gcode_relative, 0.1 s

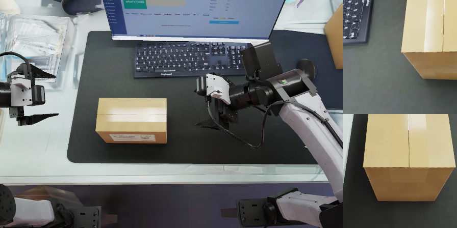R 259 -89 220, 4 78 -63, 100 -7 -2, 93. L 299 281 243, 25 -72 -65, -95 -4 -32, 93. Camera 8 -2 865, 35 -2 -94, -5 -100 1

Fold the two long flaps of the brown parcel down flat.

T1 G91 G1 X0.0 Y0.2 Z-0.4 A0.0 B0.0 C0.0 S93.7
T2 G91 G1 X0.1 Y-0.2 Z0.3 A0.0 B0.0 C0.0 S94.0
